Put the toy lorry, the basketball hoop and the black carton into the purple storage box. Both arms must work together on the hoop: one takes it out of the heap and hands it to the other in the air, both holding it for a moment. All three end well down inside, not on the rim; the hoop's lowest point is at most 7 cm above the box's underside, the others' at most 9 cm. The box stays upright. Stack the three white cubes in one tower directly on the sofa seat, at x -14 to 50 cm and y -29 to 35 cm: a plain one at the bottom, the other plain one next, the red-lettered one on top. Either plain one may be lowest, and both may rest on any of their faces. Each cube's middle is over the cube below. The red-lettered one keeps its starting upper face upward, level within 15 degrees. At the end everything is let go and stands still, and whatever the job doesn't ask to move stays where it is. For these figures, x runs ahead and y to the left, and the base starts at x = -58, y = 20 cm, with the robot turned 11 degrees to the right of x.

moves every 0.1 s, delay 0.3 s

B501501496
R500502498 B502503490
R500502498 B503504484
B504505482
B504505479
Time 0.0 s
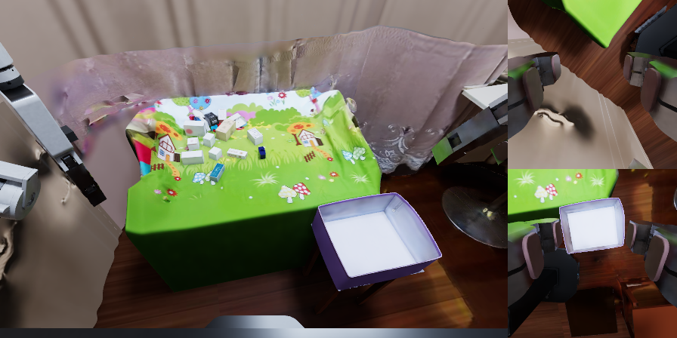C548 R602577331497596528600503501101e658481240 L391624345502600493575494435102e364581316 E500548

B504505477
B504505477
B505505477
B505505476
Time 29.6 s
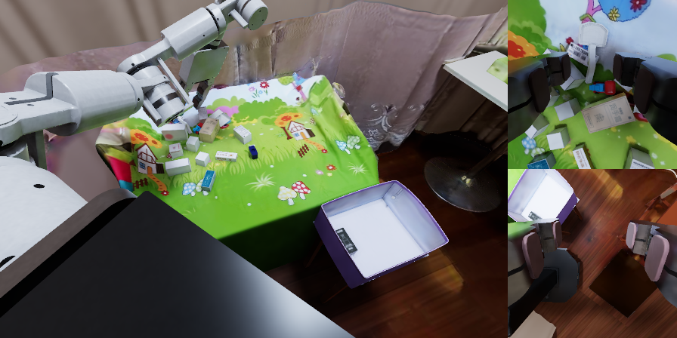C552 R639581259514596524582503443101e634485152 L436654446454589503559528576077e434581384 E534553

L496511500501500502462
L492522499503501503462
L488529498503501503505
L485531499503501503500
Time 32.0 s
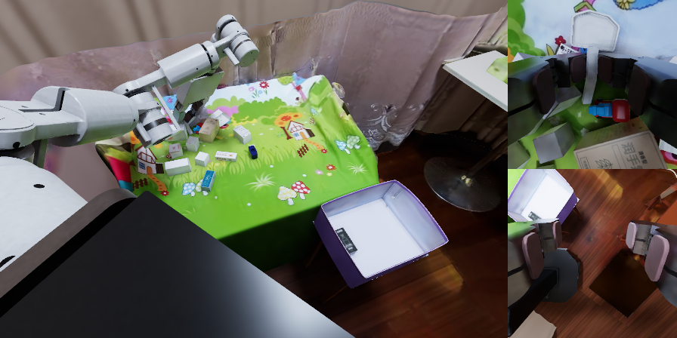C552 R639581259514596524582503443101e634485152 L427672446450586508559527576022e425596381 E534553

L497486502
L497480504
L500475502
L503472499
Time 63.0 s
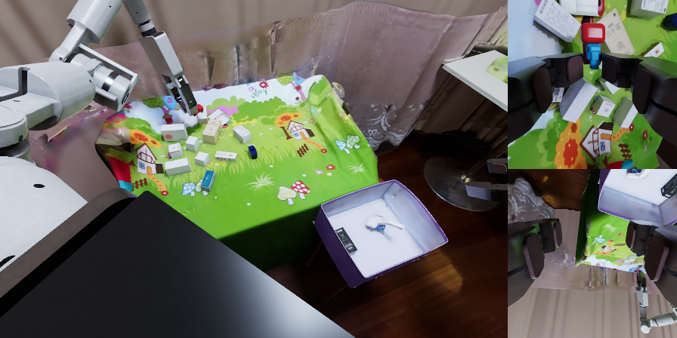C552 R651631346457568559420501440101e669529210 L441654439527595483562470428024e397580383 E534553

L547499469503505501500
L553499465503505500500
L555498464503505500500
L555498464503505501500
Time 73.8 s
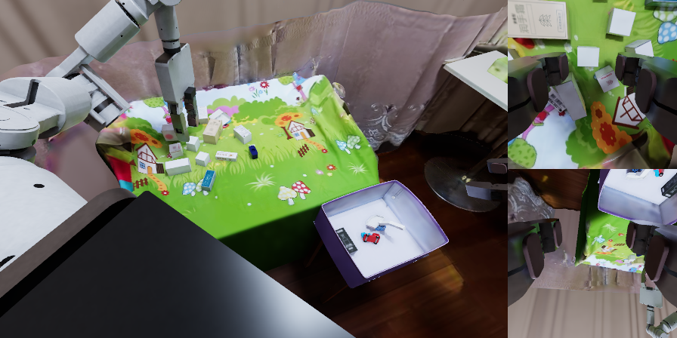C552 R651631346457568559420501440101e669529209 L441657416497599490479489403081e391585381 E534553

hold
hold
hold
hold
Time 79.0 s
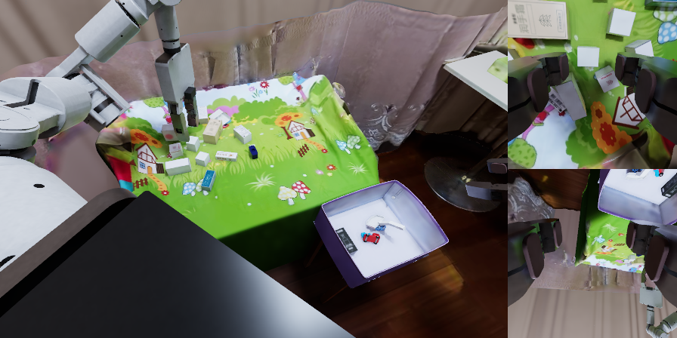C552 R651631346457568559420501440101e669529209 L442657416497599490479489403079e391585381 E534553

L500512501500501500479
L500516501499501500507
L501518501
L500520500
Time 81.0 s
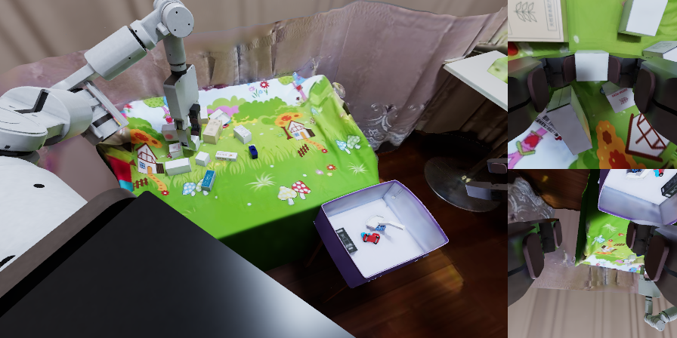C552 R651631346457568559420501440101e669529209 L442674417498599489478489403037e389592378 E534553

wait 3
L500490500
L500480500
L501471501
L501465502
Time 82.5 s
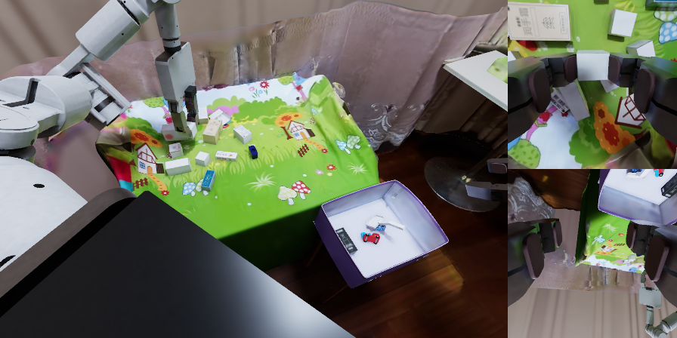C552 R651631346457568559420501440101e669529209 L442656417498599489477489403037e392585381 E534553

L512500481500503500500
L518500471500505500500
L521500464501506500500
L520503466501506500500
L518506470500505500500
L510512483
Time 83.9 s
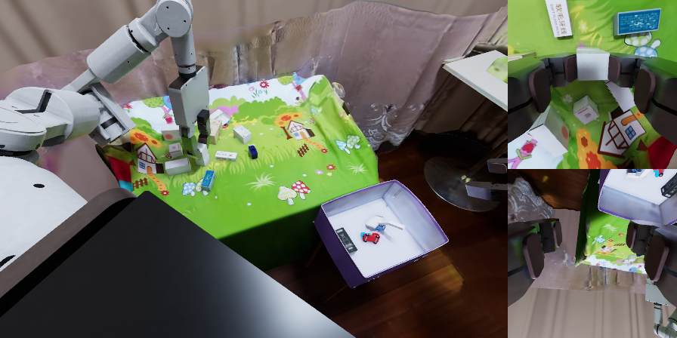C552 R651631346457568559420501440101e669529209 L453664398496599490468489406037e394594378 E534553

L500498500
hold
hold
hold
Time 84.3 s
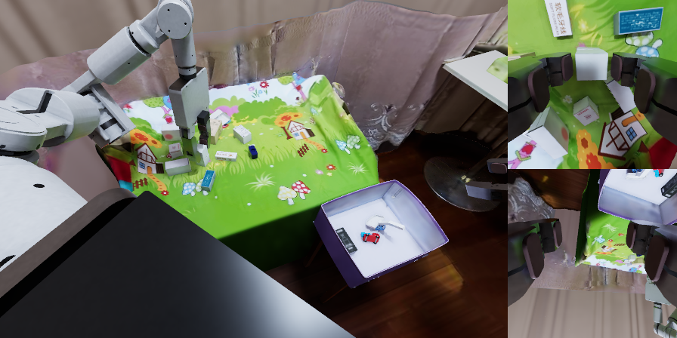C552 R651631346457568559420501440101e669529209 L453665397496599490468489406065e394595378 E534553

hold
hold
hold
hold
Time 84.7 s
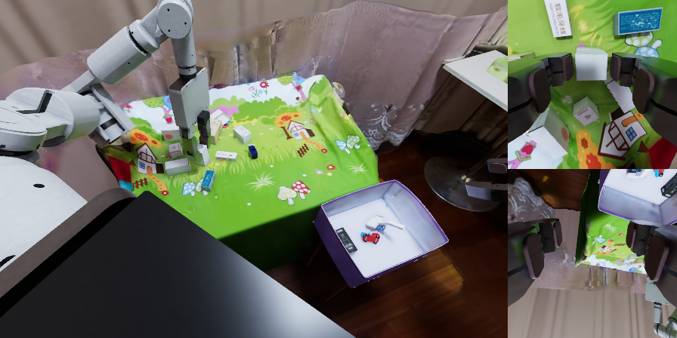C552 R651631346457568559420501440101e669529209 L453665397496599490468489406066e394594378 E534553

hold
hold
hold
hold
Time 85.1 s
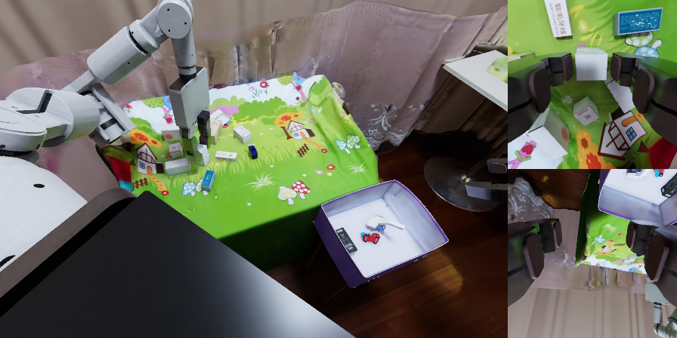C552 R651631346457568559420501440101e669529209 L453665397496599490468489406065e394594378 E534553

hold
hold
hold
L500490500
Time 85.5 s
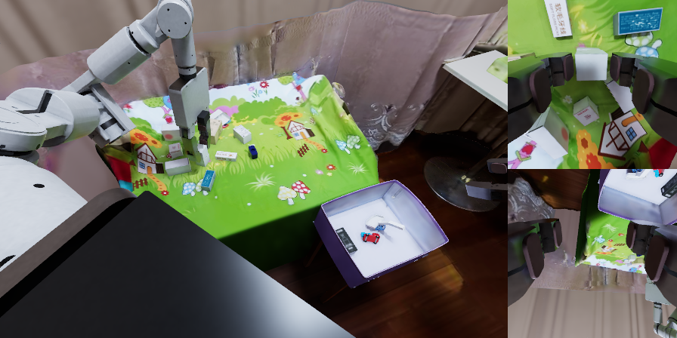C552 R651631346457568559420501440101e669529209 L453665397496599490468489406064e394594378 E534553

L500479501
L498468502500499500516
L496462503500497500513
L483475508501488499506
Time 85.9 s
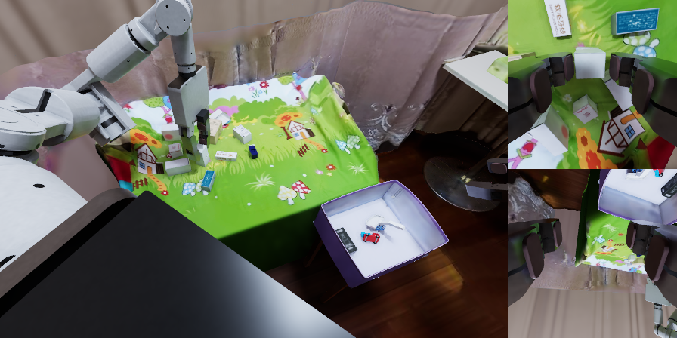C552 R651631346457568559420501440101e669529209 L453661397496599490468489406066e394592379 E534553

L470489512502481499500
L462498513502478500500
L463501513501478500500
L464502512501480500500
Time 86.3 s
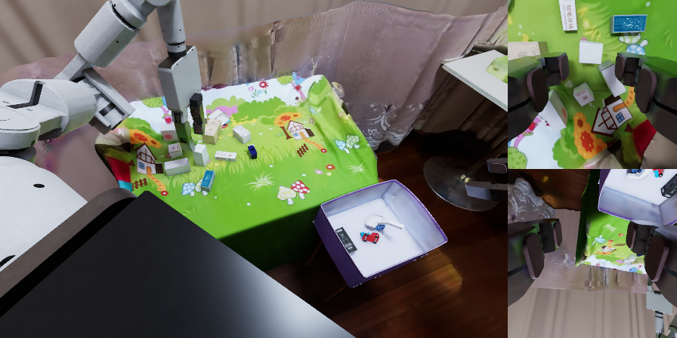C552 R651631346457568559420501440101e669529210 L446650400498599490484490402081e390587380 E534553

L466502511501480500500
L472502508501484500500
L478502506500488500500
L489501503500494500500
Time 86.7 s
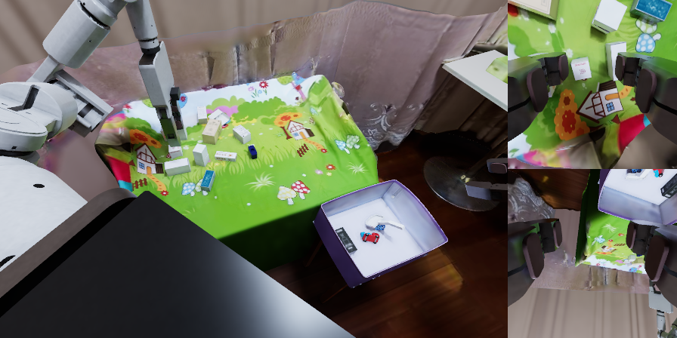C552 R651631346457568559420501440101e669529210 L431650405501600492515492401081e378587375 E534553

L497501501
hold
hold
hold
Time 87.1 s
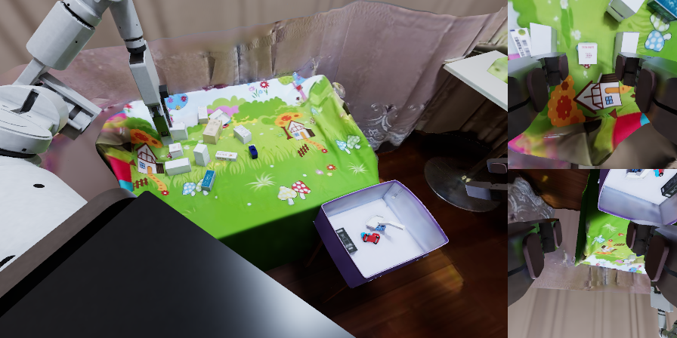C552 R651631346457568559420501440101e669529210 L426651407502600493525492403079e373587372 E534553

hold
hold
hold
hold
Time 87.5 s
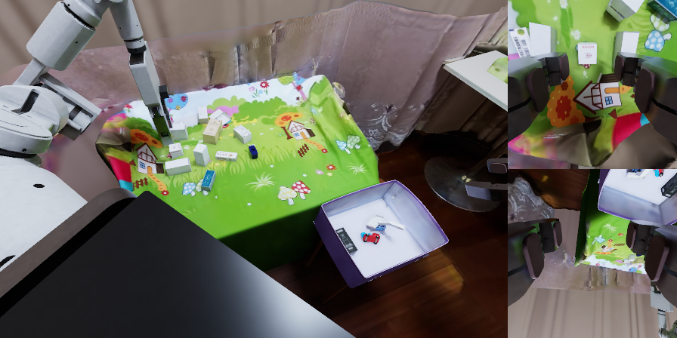C552 R651631346457568559420501440101e669529210 L426651407502600493525492403081e373587372 E534553

hold
hold
hold
hold
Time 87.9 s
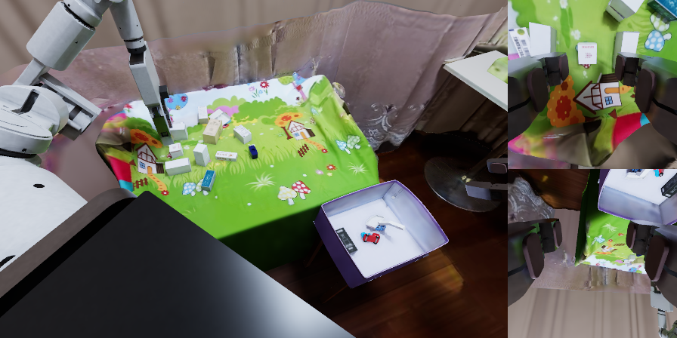C552 R651631346457568559420501440101e669529210 L426651407502600493525492403081e373587372 E534553

hold
hold
hold
hold
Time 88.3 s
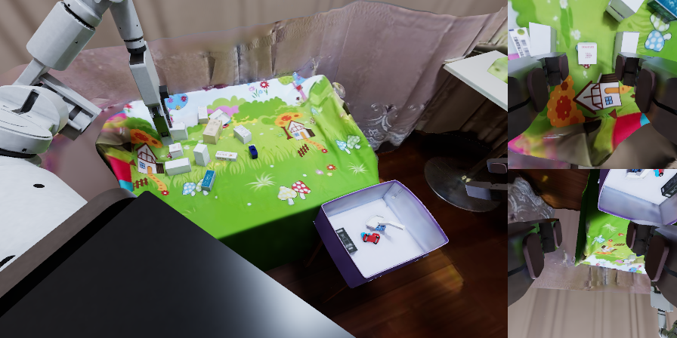C552 R651631346457568559420501440101e669529210 L426651407502600493525492403079e373587372 E534553

hold
hold
hold
hold
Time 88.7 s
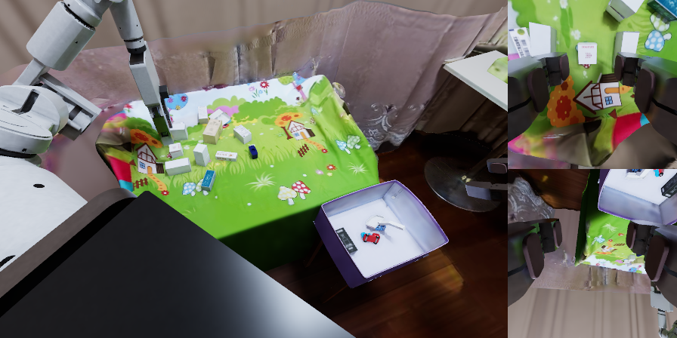C552 R651631346457568559420501440101e669529210 L426651407502600493525492403081e373587372 E534553

hold
hold
hold
hold
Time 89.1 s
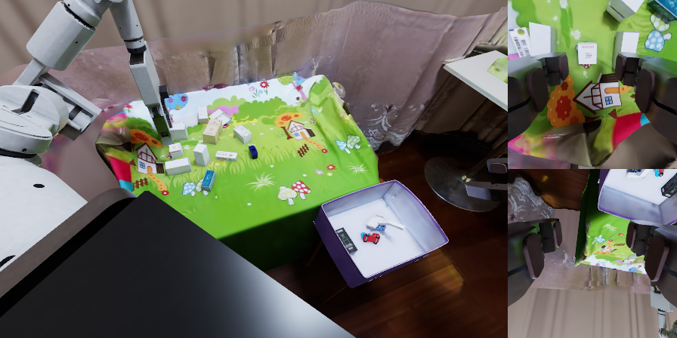C552 R651631346457568559420501440101e669529210 L426651407502600493525492403081e373587372 E534553

hold
hold
hold
hold
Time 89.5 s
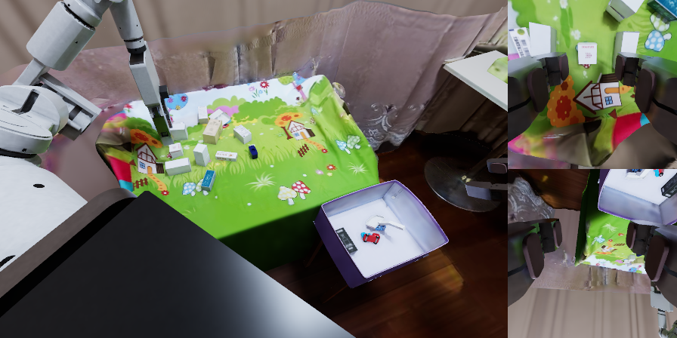C552 R651631346457568559420501440101e669529210 L426651407502600493525492403080e373587372 E534553

hold
hold
hold
hold
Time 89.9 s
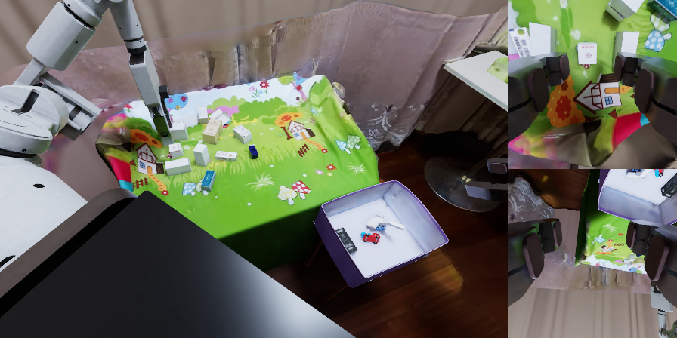C552 R651631346457568559420501440101e669529210 L426651407502600493525492403081e373587372 E534553

hold
hold
hold
hold
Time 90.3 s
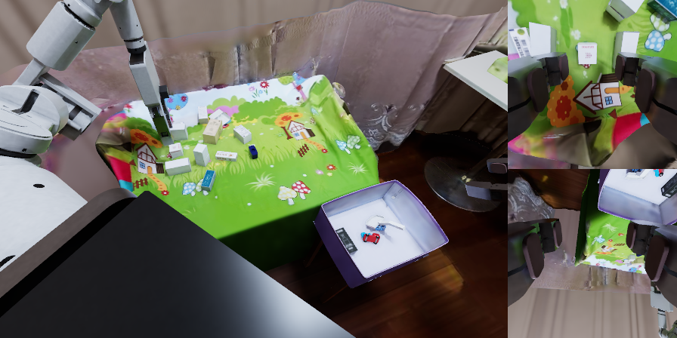C552 R651631346457568559420501440101e669529210 L426651407502600493525492403081e373587372 E534553

hold
hold
hold
hold
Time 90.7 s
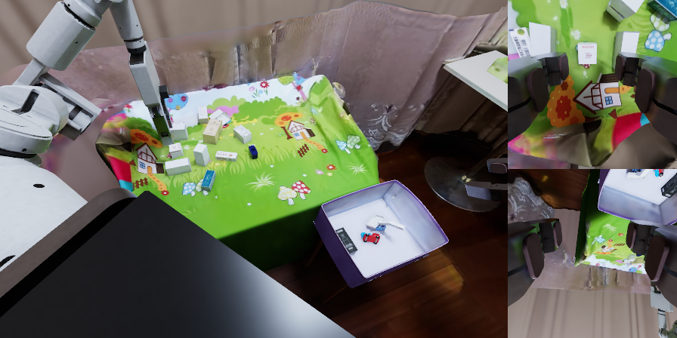C552 R651631346457568559420501440101e669529210 L426651407502600493525492403079e373587372 E534553

hold
hold
hold
hold
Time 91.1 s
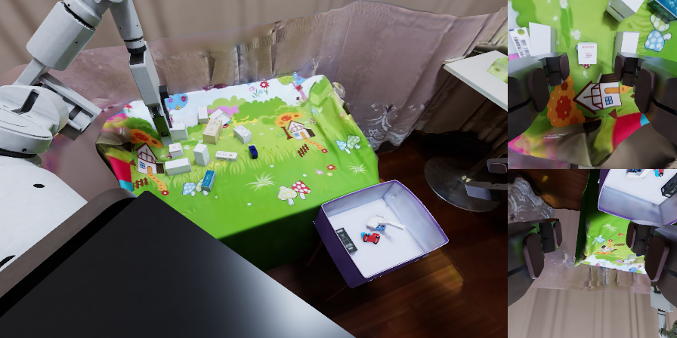C552 R651631346457568559420501440101e669529210 L426651407502600493525492403081e373587372 E534553

hold
hold
hold
hold
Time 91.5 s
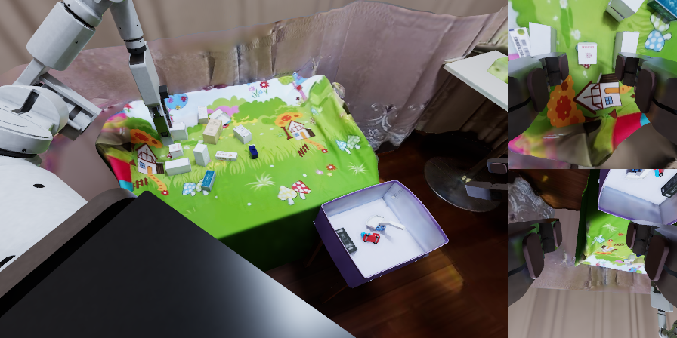C552 R651631346457568559420501440101e669529210 L426651407502600493525492403080e373587372 E534553

hold
hold
hold
hold
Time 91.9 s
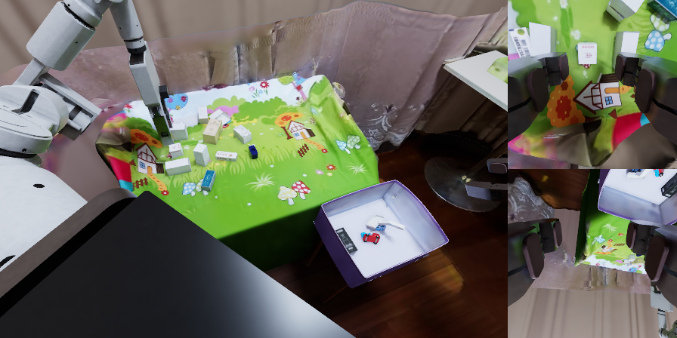C552 R651631346457568559420501440101e669529210 L426651407502600493525492403080e373587372 E534553

hold
hold
hold
hold
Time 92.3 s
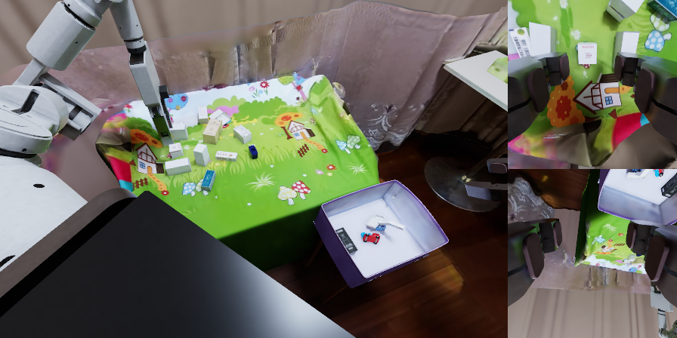C552 R651631346457568559420501440101e669529210 L426651407502600493525492403081e373587372 E534553

hold
hold
hold
hold
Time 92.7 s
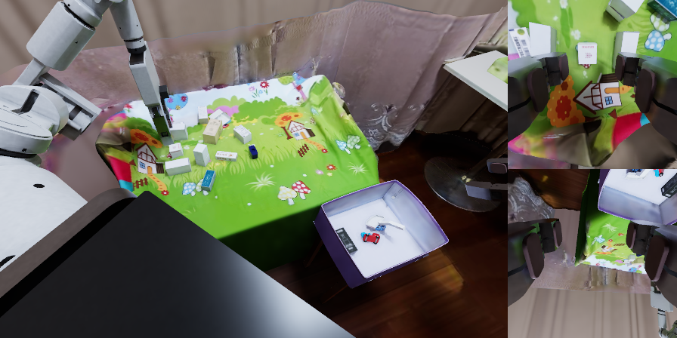C552 R651631346457568559420501440101e669529210 L426651407502600493525492403081e373587372 E534553

hold
hold
hold
hold
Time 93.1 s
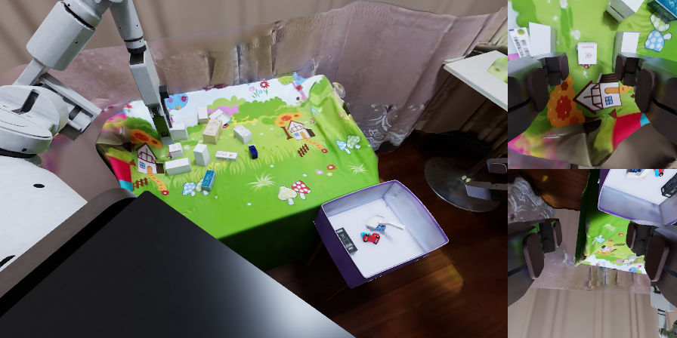C552 R651631346457568559420501440101e669529210 L426651407502600493525492403079e373587372 E534553

hold
hold
hold
hold
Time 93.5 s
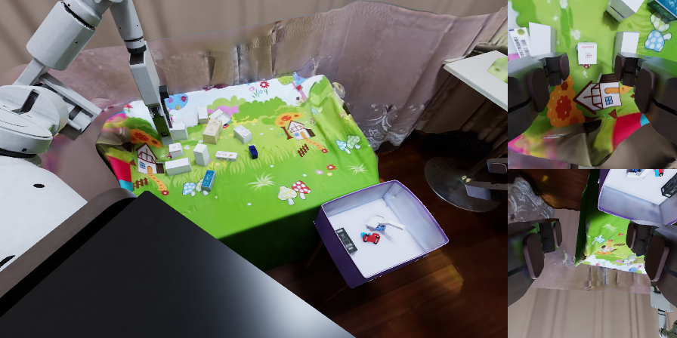C552 R651631346457568559420501440101e669529210 L426651407502600493525492403081e373587372 E534553

hold
hold
hold
hold
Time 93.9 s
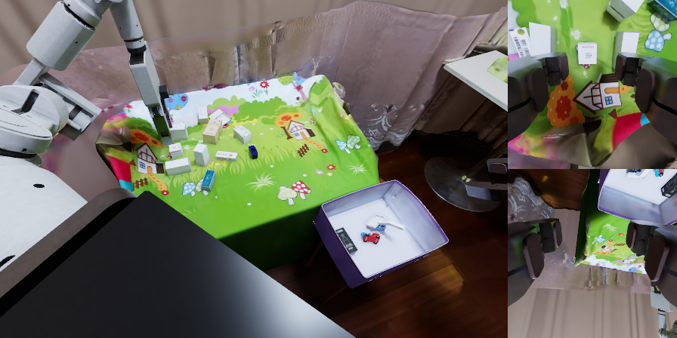C552 R651631346457568559420501440101e669529210 L426651407502600493525492403081e373587372 E534553

hold
hold
hold
hold
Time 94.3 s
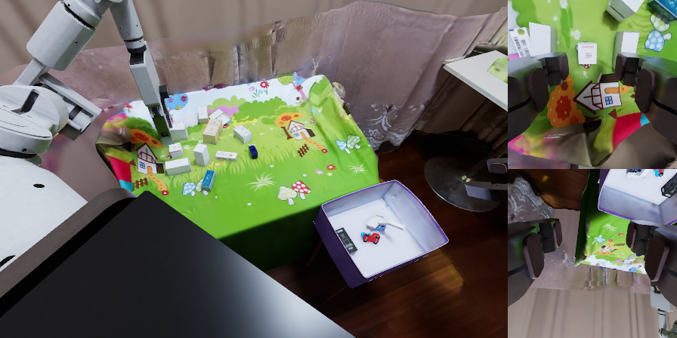C552 R651631346457568559420501440101e669529210 L426651407502600493525492403079e373587372 E534553

hold
hold
hold
hold
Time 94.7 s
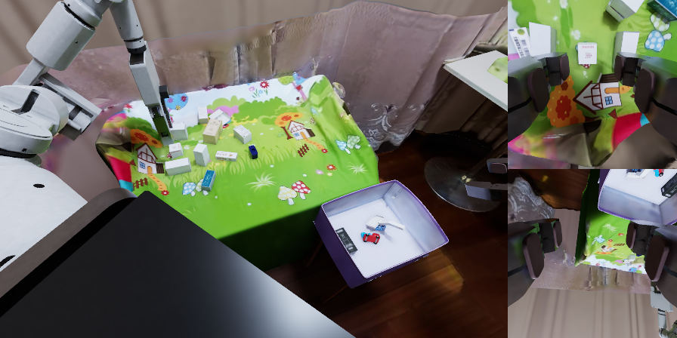C552 R651631346457568559420501440101e669529210 L426651407502600493525492403081e373587372 E534553

hold
hold
hold
L501512501500499501480
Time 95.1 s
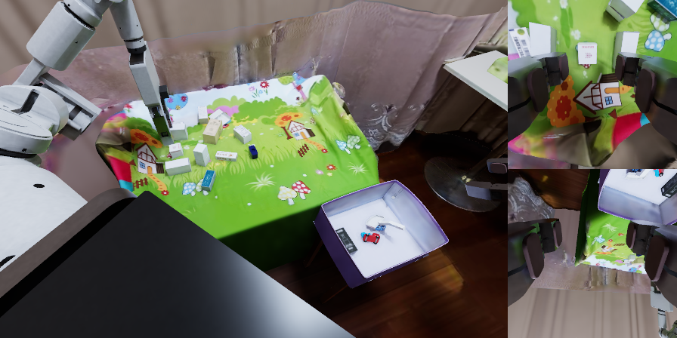C552 R651631346457568559420501440101e669529210 L426651407502600493525492403081e373587372 E534553

L502525502500499502479
L502533500499499503500
L502536500499499503500
L501531499
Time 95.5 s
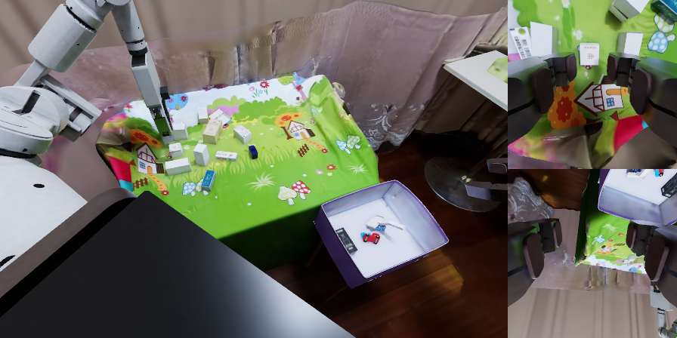C552 R651631346457568559420501440101e669529209 L426656408501600493526493404059e373589371 E534553

L500525498
L499519499
L499516499
L500513499
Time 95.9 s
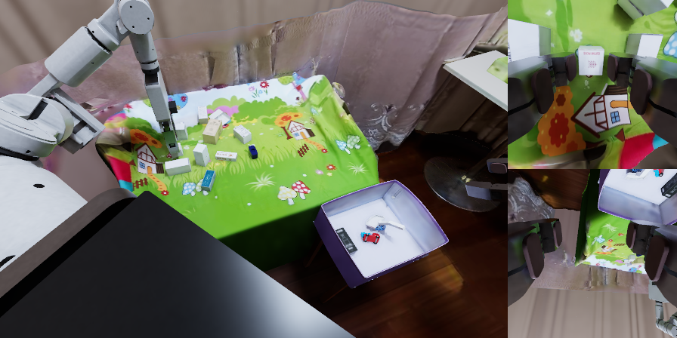C552 R651631346457568559420501440101e669529210 L427668408498600493527493404060e374594369 E534553

L500511499e502510496
L500508499e503509497
L501505499
L500502500500500500479
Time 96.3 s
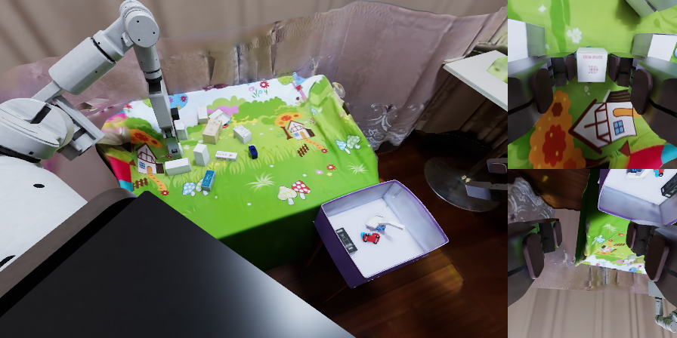C552 R651631346457568559420501440101e669529210 L427674408499600493527493404058e374598367 E534553

L500501500500500500477
hold
L500500500500500500511
hold
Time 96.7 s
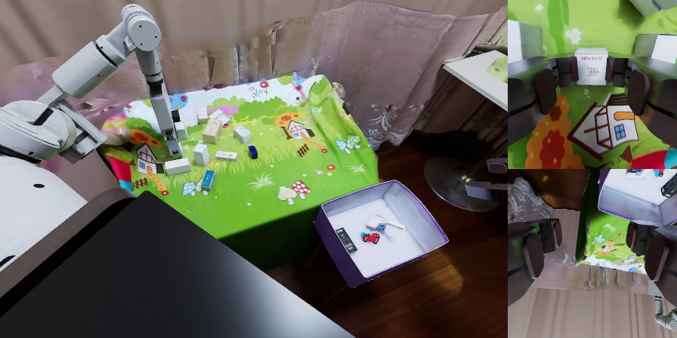C552 R651631346457568559420501440101e669529210 L427675408499600493527493404033e374599367 E534553

L500500500500500500505
hold
hold
hold
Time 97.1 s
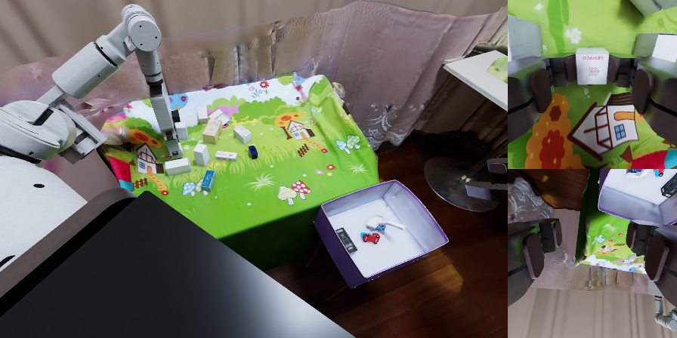C552 R651631346457568559420501440101e669529210 L427675408499600493527493404034e374599367 E534553

hold
hold
hold
L500490500
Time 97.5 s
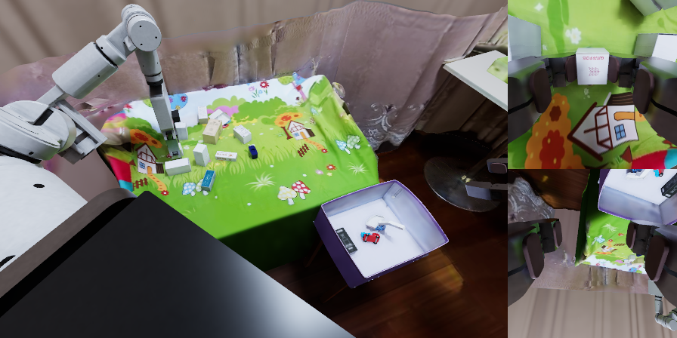C552 R651631346457568559420501440101e669529210 L427675407499600492527493404035e375598368 E534553

L500481500
L500472501
L500465501
L501462502
L501462502
L501469502e510489509
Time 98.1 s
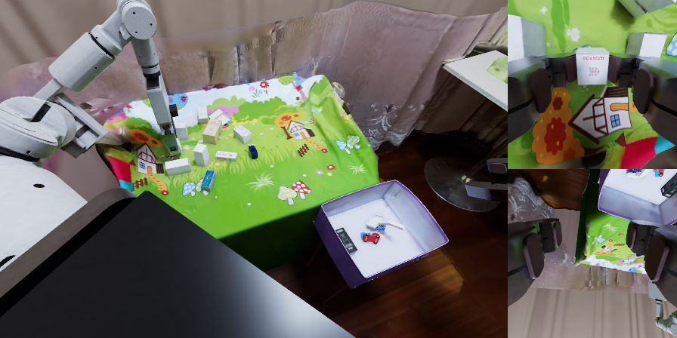C552 R651631346457568559420501440101e669529210 L427665407499600492527493404035e376595370 E534553

L501475502e509492508
L502487501
L501496501
hold
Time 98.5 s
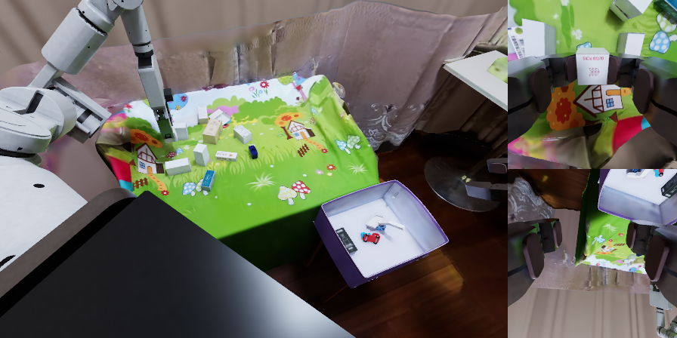C552 R651631346457568559420501440101e669529209 L427652408499600493526493404035e378590374 E534553

hold
L507499497500504500500
L515499494500509500500
L524499491500514500500
L531499489500517500500
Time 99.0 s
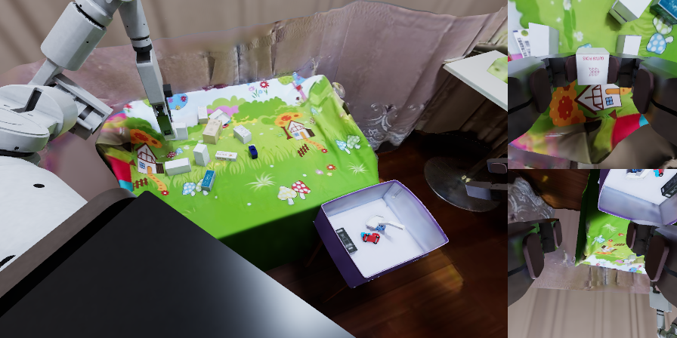C552 R651631346457568559420501440101e669529210 L428651407498600492525493403035e381589375 E534553

L535498487500520499500
L537497486500521499500
L535498488500519500500
L532498489500517500500
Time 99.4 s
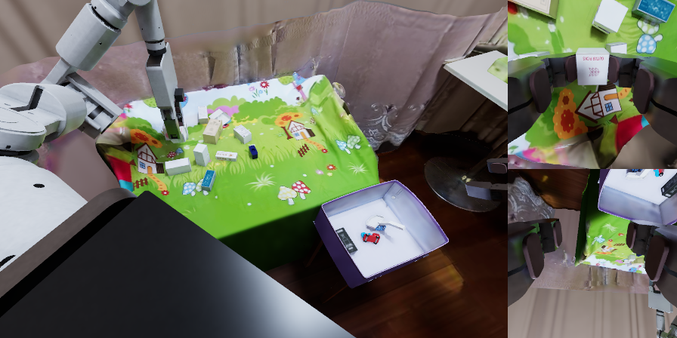C552 R651631346457568559420501440101e669529209 L440651403497600493501493400035e388589378 E534553

L522504492500512500500
L513511495500507500500
L505511498
L501509499
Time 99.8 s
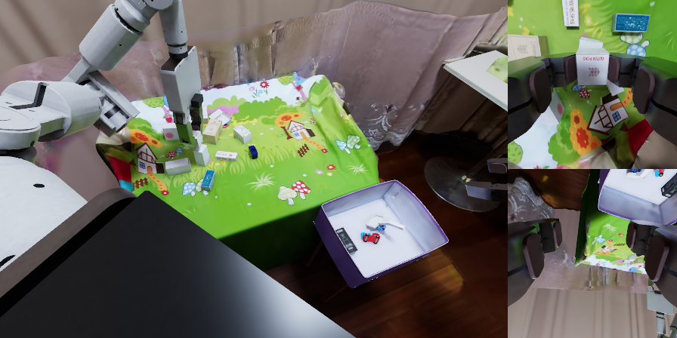C552 R651631345457568559420501441101e669529209 L453651398495600493476493403035e397590381 E534553

L500508500
L500507499
L500503499500500500527
L499501500500500500527
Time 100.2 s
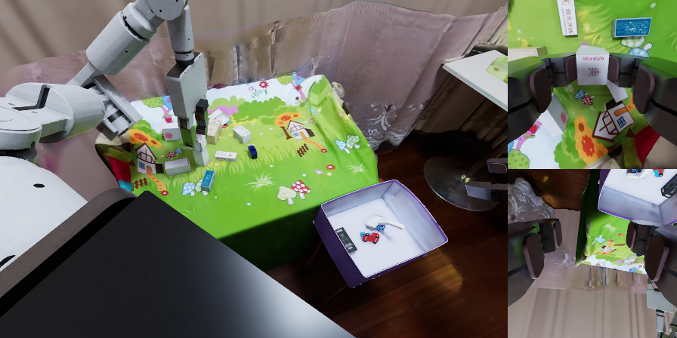C552 R651631346457568559420501440101e669529209 L453655398495600493474492404035e398592381 E534553

L500499500500500500512
Le494493502
Le494493501
L498499501
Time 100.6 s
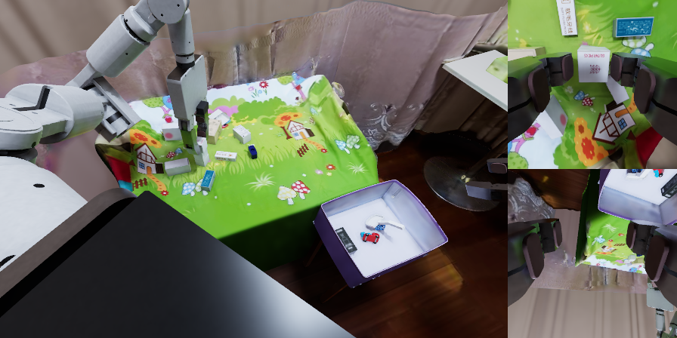C552 R651631346457568559420501440101e669529209 L453656398495600493474492404064e397591380 E534553

hold
hold
hold
hold
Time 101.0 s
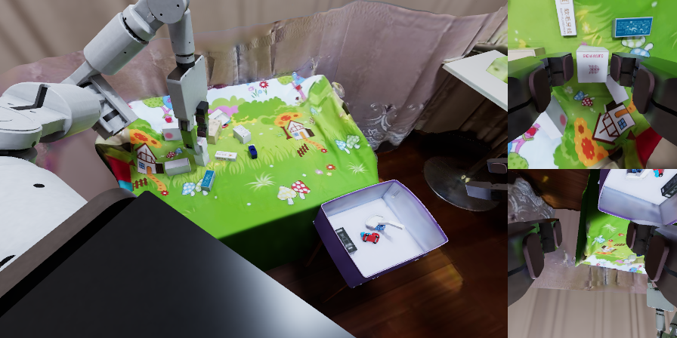C552 R651631346457568559420501440101e669529209 L453655398495600493474492404063e396590381 E534553

hold
hold
hold
hold
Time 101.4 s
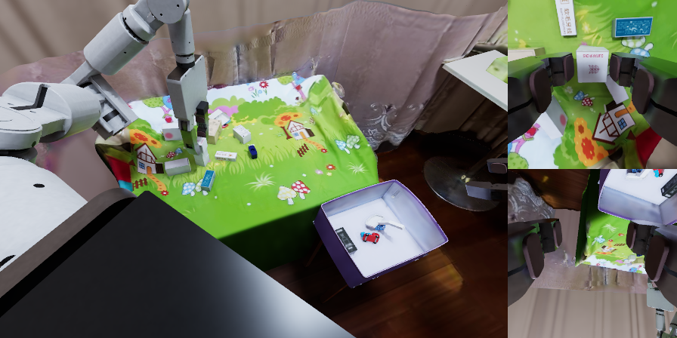C552 R651631346457568559420501440101e669529209 L453655398495600493474492404065e396590381 E534553

hold
hold
hold
L500492500
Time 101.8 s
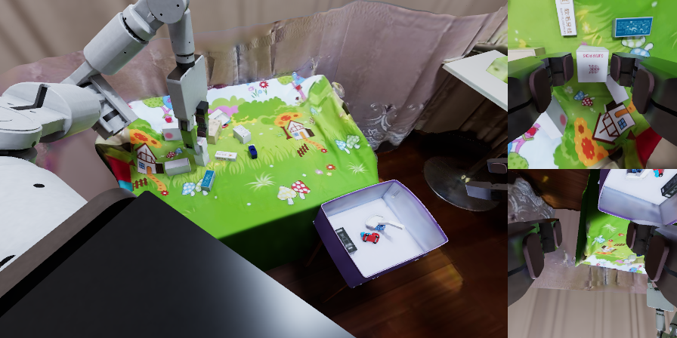C552 R651631346457568559420501440101e669529209 L453655398495600493474492404065e396590381 E534553

L500483500
L502475504500500500509
L503471507500500500511
L505467511501500499520
